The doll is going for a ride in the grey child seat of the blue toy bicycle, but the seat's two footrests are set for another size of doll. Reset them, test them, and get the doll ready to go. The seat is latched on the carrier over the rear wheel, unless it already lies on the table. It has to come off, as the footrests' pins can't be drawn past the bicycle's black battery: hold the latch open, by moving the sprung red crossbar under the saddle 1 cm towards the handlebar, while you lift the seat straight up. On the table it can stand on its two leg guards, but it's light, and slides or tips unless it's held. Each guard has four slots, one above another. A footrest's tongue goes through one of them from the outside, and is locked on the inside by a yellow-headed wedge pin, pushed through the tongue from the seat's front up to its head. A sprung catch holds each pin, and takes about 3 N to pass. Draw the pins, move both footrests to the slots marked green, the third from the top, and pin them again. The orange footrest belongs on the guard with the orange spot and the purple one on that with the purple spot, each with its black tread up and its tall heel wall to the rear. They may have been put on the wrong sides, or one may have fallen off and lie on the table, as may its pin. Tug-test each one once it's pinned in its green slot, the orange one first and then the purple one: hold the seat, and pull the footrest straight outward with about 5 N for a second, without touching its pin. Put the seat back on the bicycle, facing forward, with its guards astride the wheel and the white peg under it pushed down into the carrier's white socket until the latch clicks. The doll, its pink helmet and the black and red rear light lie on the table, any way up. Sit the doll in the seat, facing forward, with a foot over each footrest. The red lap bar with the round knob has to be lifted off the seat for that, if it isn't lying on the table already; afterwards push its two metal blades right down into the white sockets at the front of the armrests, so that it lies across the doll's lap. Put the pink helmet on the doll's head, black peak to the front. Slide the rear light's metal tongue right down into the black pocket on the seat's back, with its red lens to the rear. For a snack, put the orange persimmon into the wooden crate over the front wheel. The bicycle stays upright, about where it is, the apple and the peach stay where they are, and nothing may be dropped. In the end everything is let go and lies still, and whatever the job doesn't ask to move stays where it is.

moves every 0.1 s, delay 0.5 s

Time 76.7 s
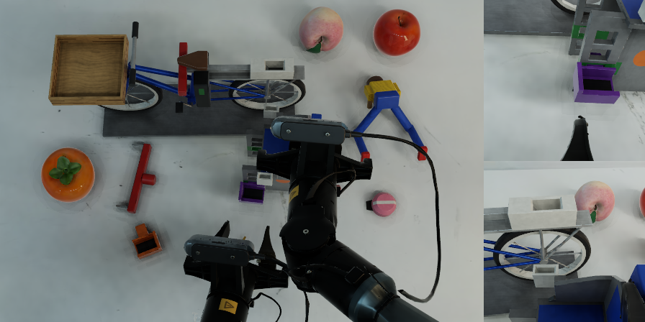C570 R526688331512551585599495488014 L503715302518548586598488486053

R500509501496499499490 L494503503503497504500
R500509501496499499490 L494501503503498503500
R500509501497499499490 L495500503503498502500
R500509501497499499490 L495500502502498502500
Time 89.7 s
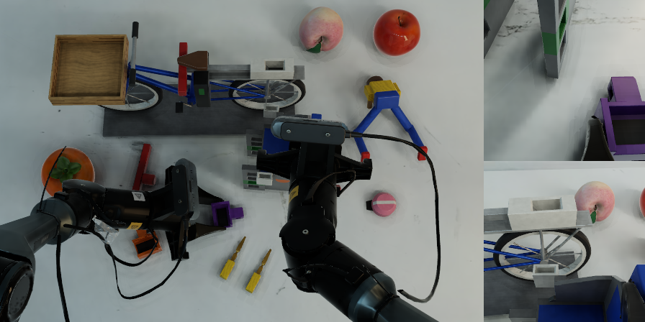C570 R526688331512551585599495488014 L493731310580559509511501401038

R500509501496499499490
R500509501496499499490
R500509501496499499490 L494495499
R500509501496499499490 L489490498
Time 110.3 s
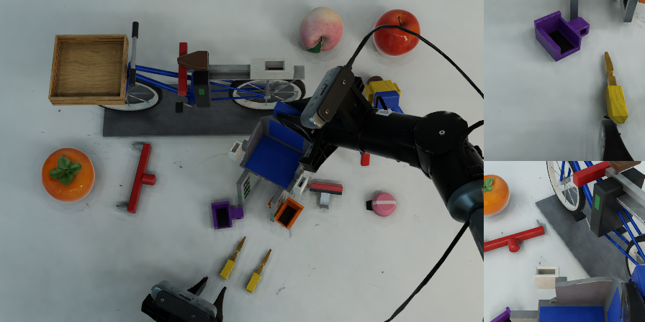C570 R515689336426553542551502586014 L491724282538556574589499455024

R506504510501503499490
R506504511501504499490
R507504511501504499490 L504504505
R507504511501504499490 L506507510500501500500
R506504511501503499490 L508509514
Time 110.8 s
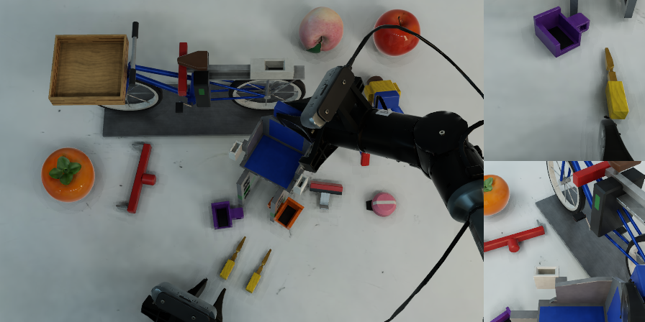C570 R515689336426553542551502586014 L490725281538556574589500454024

R506504511501504499490 L510507516
R506504511501504499490 L509503513
R507504511501504499490 L507501512
R506504511501503499490 L506501512
R506504510501503499490 L506501512
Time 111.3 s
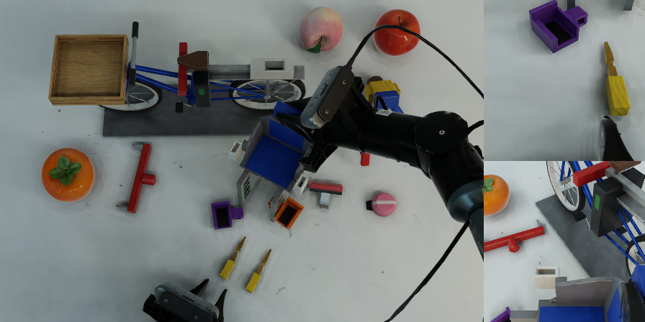C570 R515689336426553542551502586014 L491728282538557573588501453024

R506504511501504499490 L507501511
R507504511501504499490 L506501511
R507504511501504499490 L506501511
R506504511501504499490 L505500510
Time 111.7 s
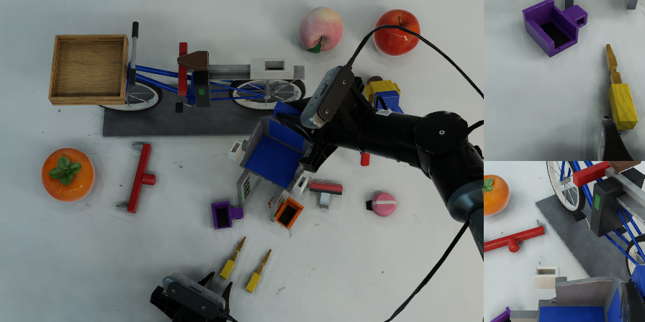C570 R515689336426553542551502586014 L493730285539557572588501452024

R506504511501504499490 L504499508
R506504511501504499490 L503497507
R506504510501503499490 L503497506
R506504510501503499490 L502497505
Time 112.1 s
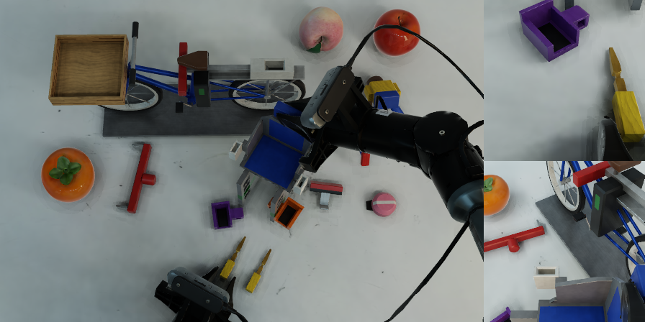C570 R515689337426553542551502586014 L494732287539557572588501452024

R506504511501503499490 L502497505
R507504511501504499490 L502497505
R507504511501504499490 L502498504
R507504511501504499490 L502499502
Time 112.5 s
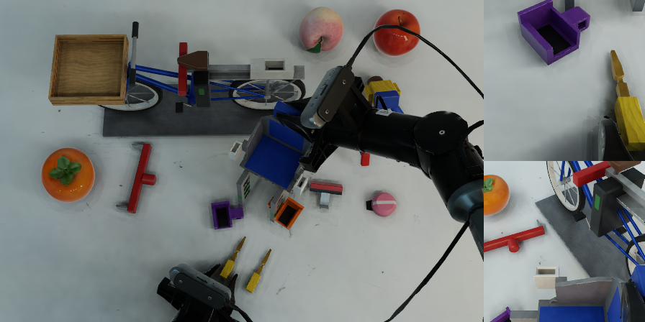C570 R515689336426553542551502586014 L495732288539557572588501452024

R507504511501504499490
R507504511501504499490
R506504511501504499490
R506504511501504499490
R506504511501504499490 L500500500500501500476
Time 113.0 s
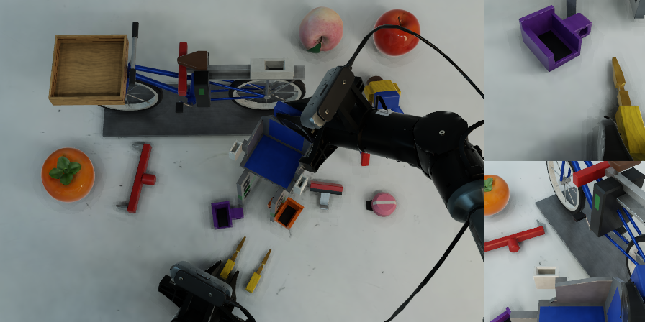C570 R515689337426553542551502586014 L495732289539556573588500453024

R506504510501503499490 L500500500500501500476
R506504510501503499490 L499500500500500500489
R506504511501504499490 L499500500500500500489
R507504511501504499490 L499500500500500500489
R507504511501504499490
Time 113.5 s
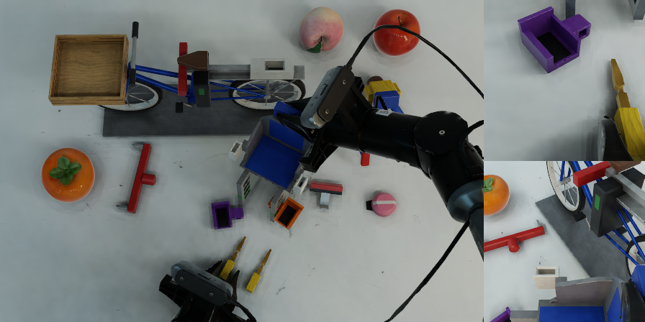C570 R515689337426553542551502586014 L496732289539556573588500453018

R506504511501503499490
R506504511501504499490
R506504511501504499490
R507504511501504499490
R506504510501503499490
R506504510501503499490
R506504511501504499490
R507504511501504499490 L499489500
R507504511501504499490 L499477500
R506504511501503499490 L506476505502501498490
R506504511501504499490 L511482510503501496490
R507504511501504499490 L515487512503500494490
R507504511501504499490 L517488511503501494490
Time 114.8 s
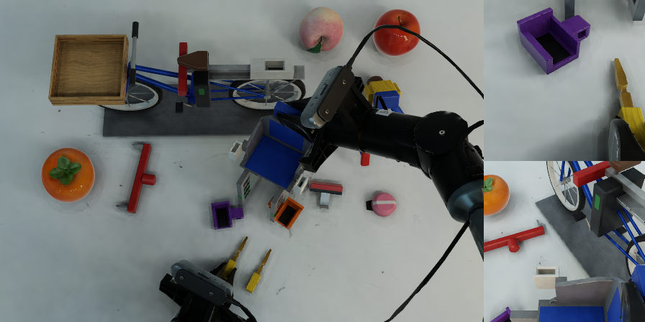C570 R515689337426553542551502586014 L496731289540556573588500452011

R506504510501503499490 L515492511502501495490
R506504511501504499490 L512495511501501497490
R507504511501504499490 L511496510
R507504511501504499490 L509497507
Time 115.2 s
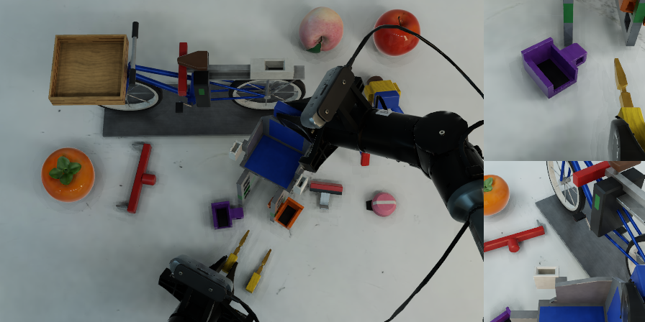C570 R515689337426553542551502586014 L497726291541554574588499452011

R506504511501503499490 L509500506
R506504511501503499490 L509501506
R506504511501504499490 L509501507
R507504511501504499490 L508500505
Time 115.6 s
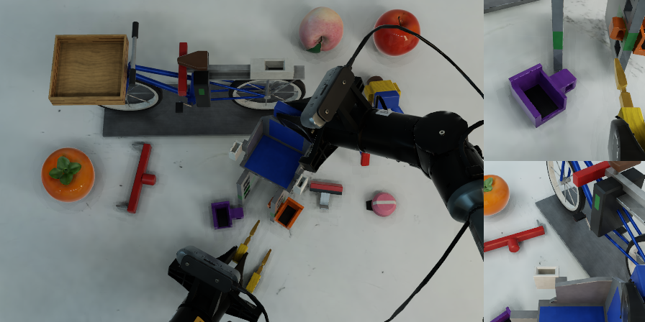C570 R515689337426553542551502586014 L500723294544550575587496451011

R507504511501504499490 L506501502
R506504511501504499490 L505501500
R506504511501504499490 L504501500
R506504511501504499490 L504500500
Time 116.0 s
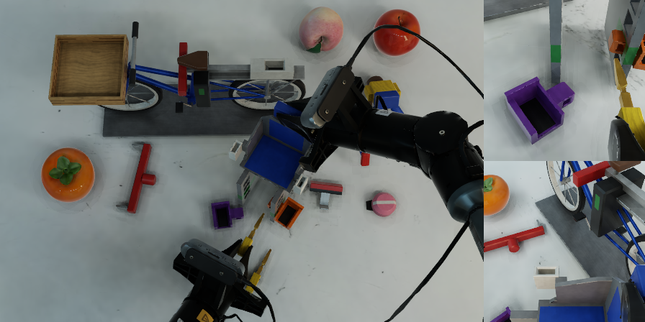C570 R515689337426553542551502586014 L502723297544549575587495452011

R506504510501503499490 L505500500
R506504510501503499490 L504500500
R506504510501503499490 L502500500
R507504511501504499490
R507504511501504499490
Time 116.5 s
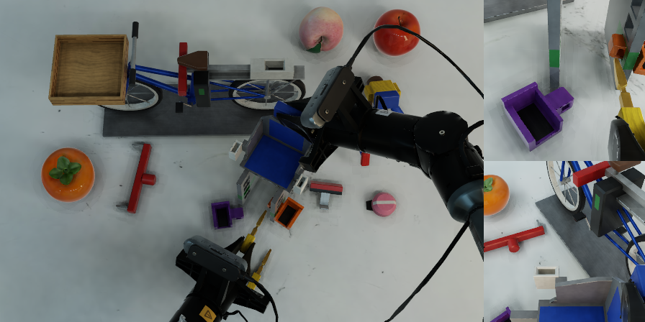C570 R515689337426553542551502586014 L503723297544549575587495452011

R507504511501504499490
R507504511501504499490
R507504511501504499490 L502500502501500500490
R507504511501504499490 L504499504
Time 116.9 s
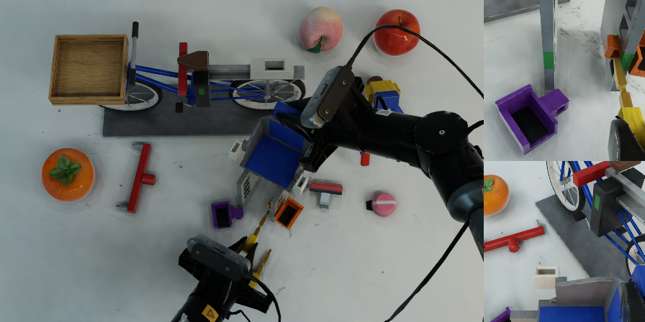C570 R515689337426553542551502586014 L504723297545550574587495451011

R506504511501504499490 L505499506
R506504511501503499490 L504499508
R507504511501503499490 L506499511
R506504510501504499490 L507499514
R507504511501504499490 L507499515
R507504511501504499490 L507498514
R506504510501503499490 L506499511
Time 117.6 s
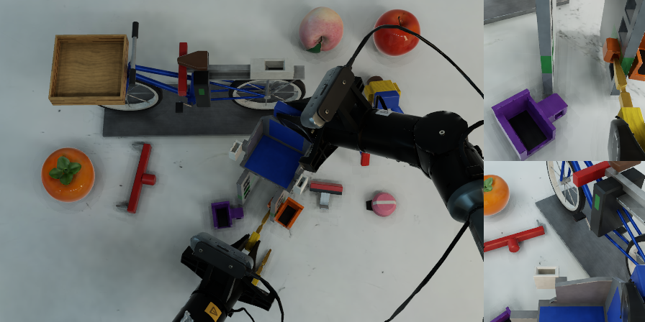C570 R515689337426553542551502586014 L505723299544550575587496451011

R506504511501504499490 L504499507
R506504511501504499490 L503498507
R507504511501504500490 L504498509
R507504510501504500490 L505498511501501499490
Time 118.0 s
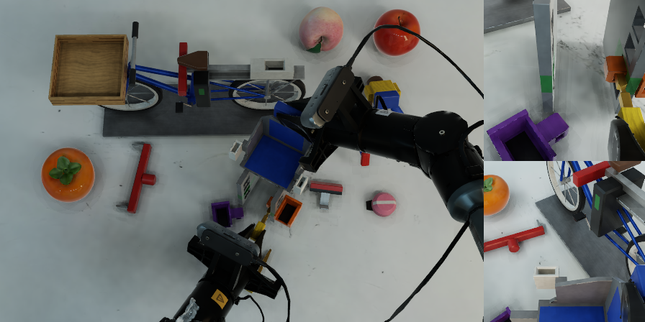C570 R515689337426553542551502586014 L507723303544550575587495451011

R506505510500504500490 L505497512
R507505510500505500490 L503497509
R507505510500505500490 L502497505
R507505510500504500490 L501498503
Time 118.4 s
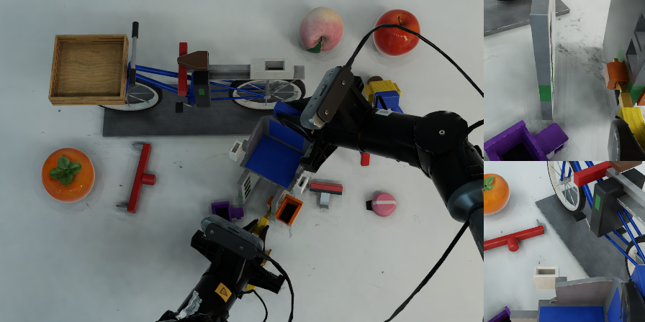C570 R515689337426552542550500587014 L508724305544551574587496451011

R507505510499504500490 L501498502
R507505510499504500490 L501498502
R507505511500505500490 L501498502
R507505511500505500490 L500498502
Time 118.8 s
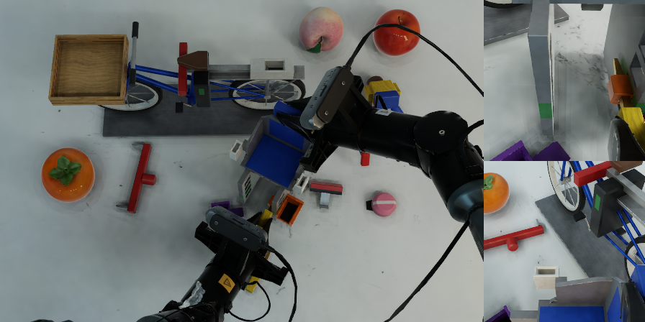C570 R515689337426552542550500587014 L510723307545550574586496450011

R507505511500505500490 L500498502
R507505510500504500490 L500498501
R507505510500504500490 L500498501
R507505510500504500490 L500498502
R507505511500505500490
R507505511500505500490
R507505510500505500490
R507505510500504500490 L500499501501499500514
R507505510499504500490 L500499501501499500513
R507505510499504500490 L500499500501500500510
R507505510500505500490 L498502498
R507505510500505500490 L497504497
R507505511500505500490 L498504497
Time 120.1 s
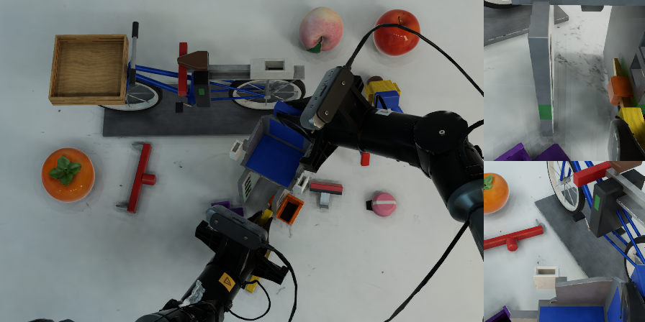C570 R515689337426552543550500587014 L510723308546550574586496450012

R507505510500504500490 L494500490
R506505509499504500490 L490496483
R507505510499504500490 L488491479
R507505510500505500490 L490486478500501500500
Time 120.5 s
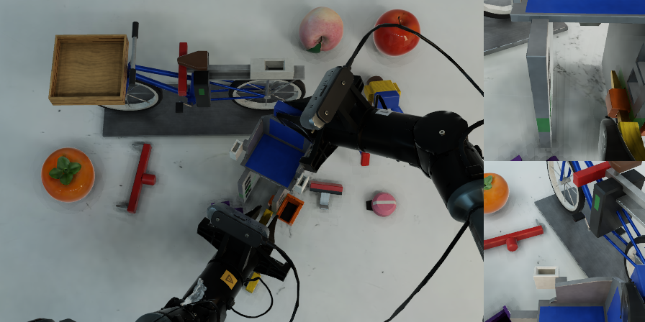C570 R515689337426552543550500587014 L511722309546548575586495450022

R507505510500505500490 L504480480502500500500
R507505510500505500490 L516476481504499501500
R507505510500504500490 L528482492503500500500
R507505510499504500490 L535488504
R507505510499504500490 L527494507
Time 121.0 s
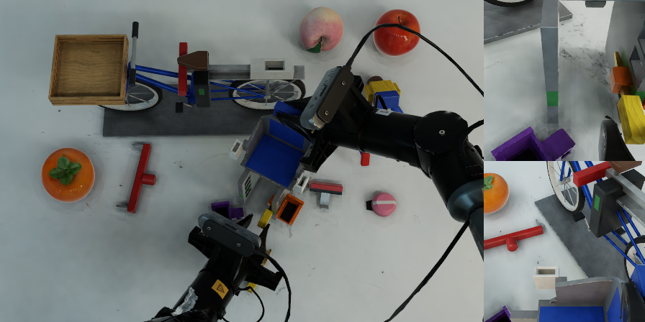C570 R515689337426552543550500587014 L507722304545550574587496450022

R507505510500504500490 L520506508
R507505510500505500490 L515513509
R507505510500505500490 L513513510
R507505510500505500490 L512510510
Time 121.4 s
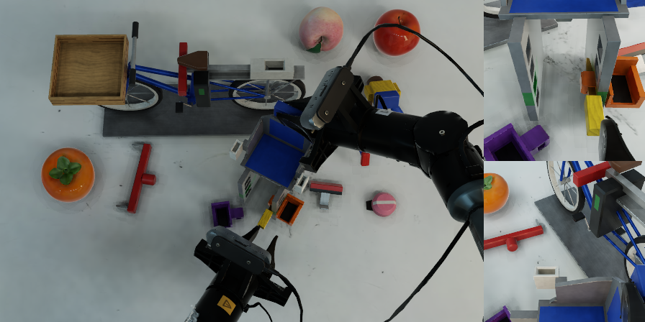C570 R515689337426552543550500587014 L513715301544547577587499451022

R507505510500504500490 L511508510
R506505509499504500490 L510506509
R507505510499504500490 L509505507
R507505510500505500490 L508505506
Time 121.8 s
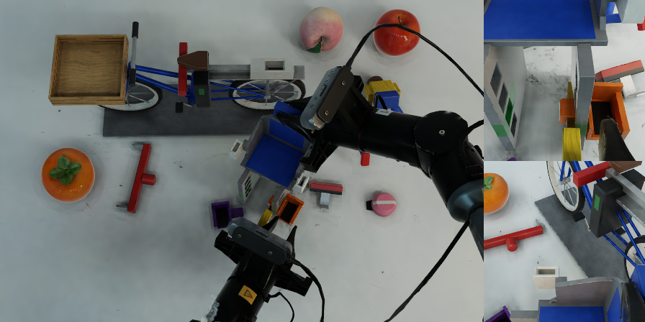C570 R515689337426552543550500587014 L517717304544547577587499451022

R507505510500505500490 L508504506
R507505510500505500490 L508504506
R507505510500504500490 L508504505
R506505509499504500490 L507503503
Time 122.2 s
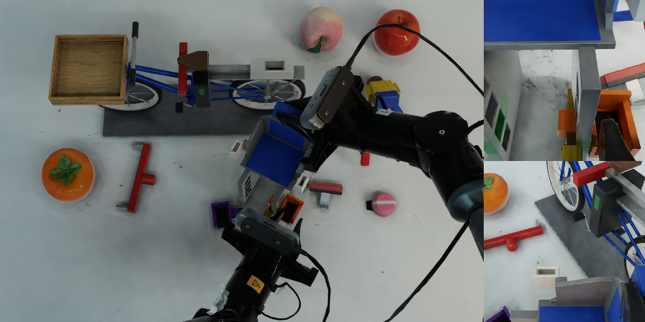C570 R515689337426552543550500587014 L520720307544547577587499451023

R506505509499504500490 L505502501
R507505510500505500490 L504501499
R507505510500505500490 L504500499
R507505510500504499490 L504500499
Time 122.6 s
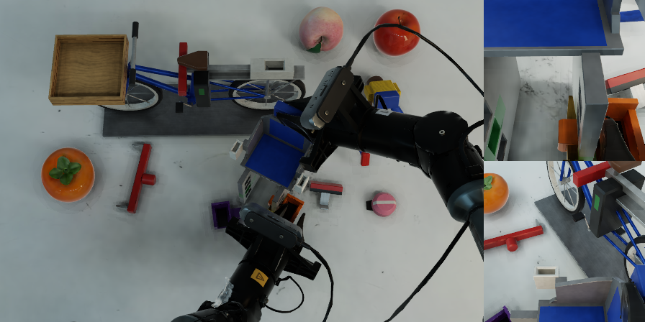C570 R515689337426552543550500587014 L521722310544547577587499451022

R506505510500504500490 L504500499
R507505510500504500490 L504500499
R507505510500504500490 L502500500
R507505510500505500490
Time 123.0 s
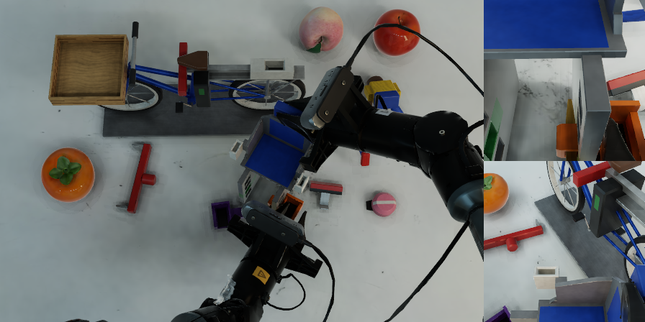C570 R515689337426552543550500587014 L521722310544547576587499451023

R507505510500505500490
R507505510500505500490
R507505510499504500490 L500500500501500500494
R506505509499504500490 L500500500500499500494
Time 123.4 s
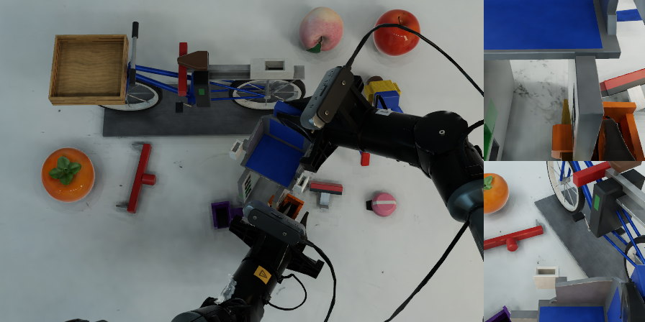C570 R515689337426552543550500587014 L522722310545548576586498450022

R506505510500504500490 L500500500500499500488
R507505510500504500490 L500499500501500500490
R507505510500504499490 L499500500500499500492
R507505510500504499490 L499500500500499500494
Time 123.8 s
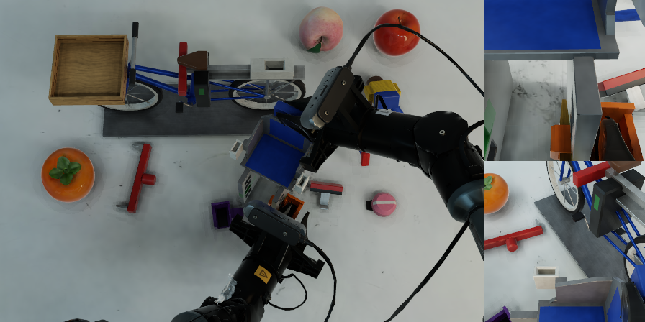C570 R515689337426552543550500587014 L522722310545548575586498450022

R507505510500504500490 L499500500501500501495
R506505510500505500490
R507505510500504500490
R507505510500504499490 L500500500500500500504
